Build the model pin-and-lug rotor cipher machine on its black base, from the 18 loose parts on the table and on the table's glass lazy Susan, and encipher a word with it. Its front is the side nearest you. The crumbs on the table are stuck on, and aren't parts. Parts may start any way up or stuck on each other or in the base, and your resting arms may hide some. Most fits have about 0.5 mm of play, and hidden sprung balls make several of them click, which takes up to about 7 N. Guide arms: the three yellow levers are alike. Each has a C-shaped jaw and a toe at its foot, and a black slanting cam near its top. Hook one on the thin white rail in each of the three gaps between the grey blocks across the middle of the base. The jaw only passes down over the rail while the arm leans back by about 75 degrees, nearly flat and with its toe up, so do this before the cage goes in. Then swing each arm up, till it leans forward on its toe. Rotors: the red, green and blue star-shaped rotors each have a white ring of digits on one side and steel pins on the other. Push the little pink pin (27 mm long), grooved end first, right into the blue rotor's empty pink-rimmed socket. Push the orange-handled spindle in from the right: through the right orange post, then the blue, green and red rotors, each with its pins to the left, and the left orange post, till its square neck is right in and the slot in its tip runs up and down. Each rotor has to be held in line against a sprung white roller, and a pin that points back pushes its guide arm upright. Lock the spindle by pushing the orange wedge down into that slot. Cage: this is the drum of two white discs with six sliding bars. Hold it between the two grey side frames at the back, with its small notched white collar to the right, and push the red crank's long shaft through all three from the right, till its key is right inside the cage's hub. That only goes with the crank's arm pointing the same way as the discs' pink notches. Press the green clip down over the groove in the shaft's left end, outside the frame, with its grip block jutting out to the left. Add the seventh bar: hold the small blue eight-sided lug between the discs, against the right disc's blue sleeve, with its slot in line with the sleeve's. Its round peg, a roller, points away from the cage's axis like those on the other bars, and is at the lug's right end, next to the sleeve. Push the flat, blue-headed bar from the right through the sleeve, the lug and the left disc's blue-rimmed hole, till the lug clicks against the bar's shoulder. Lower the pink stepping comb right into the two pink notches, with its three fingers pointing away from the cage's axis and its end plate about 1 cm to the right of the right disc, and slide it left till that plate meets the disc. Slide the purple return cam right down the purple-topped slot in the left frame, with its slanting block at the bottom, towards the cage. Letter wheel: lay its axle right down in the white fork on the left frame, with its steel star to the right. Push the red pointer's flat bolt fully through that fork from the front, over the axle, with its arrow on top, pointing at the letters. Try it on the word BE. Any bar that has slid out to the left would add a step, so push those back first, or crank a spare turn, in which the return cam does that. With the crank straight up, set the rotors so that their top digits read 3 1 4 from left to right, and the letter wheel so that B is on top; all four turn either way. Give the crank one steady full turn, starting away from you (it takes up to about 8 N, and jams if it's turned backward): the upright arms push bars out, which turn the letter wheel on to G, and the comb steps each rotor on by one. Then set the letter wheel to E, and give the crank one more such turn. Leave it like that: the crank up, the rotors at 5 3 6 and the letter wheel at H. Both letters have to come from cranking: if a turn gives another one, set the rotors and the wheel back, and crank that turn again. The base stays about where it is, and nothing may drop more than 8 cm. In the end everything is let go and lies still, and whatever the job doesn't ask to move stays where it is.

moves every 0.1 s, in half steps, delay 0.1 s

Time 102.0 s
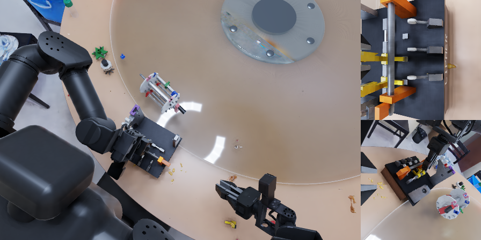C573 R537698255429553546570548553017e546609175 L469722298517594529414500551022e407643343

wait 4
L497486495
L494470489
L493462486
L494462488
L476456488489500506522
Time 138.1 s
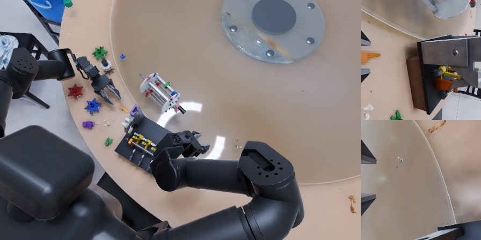C573 R527708295557578527444513582043e552614247 L428744349561550438429499430032e368666333

R574480491504522495500
R547488496503514496500
R546488492503514496500
R558484486503518496500
R572480483504522498500
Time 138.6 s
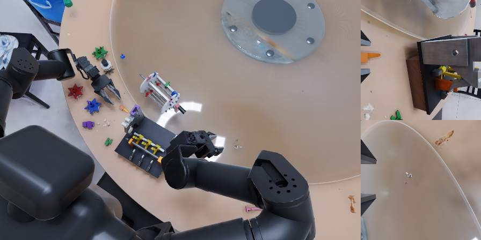C573 R542704292563575519458513590043e554611240 L428744349561550438429499430032e368666333

R545486490504514498500
R544486489504514498500
R557484479504518498500
R571478477505524497500
R543486487504514498500
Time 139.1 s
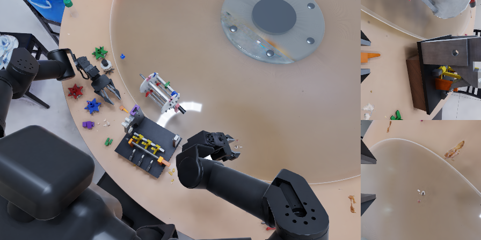C573 R557700287567574510474511596043e557609228 L428744349561550438429499430032e368666333

R541486483505514497500
R553484472505520497500
R566480466505526497500
R542486481504516498500
R540488477506514499500
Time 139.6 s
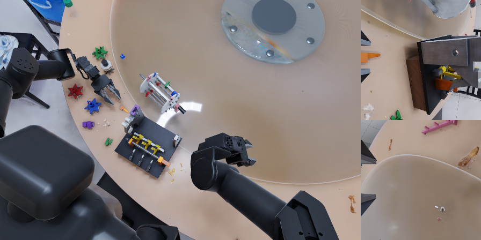C573 R568697282569572502489508599043e558609219 L428744349561550438429499430032e368666333

R550486465506520499500
R560484460508526498500e498498454
R535488477505516497500e498494479
R536488474506516499500
R545488461506522499500
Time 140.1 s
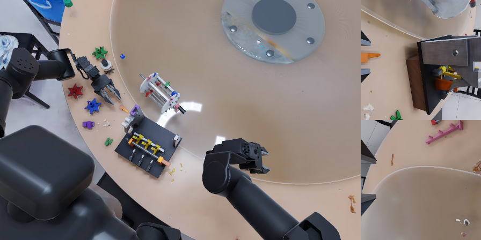C573 R579694274570571495505503600043e558610210 L428744349561550438429499430032e368666333

R552488453508526498500
R548488453511526499500
R547490447511526499500
R542492451509524500500
R538496447509526500500e492510459
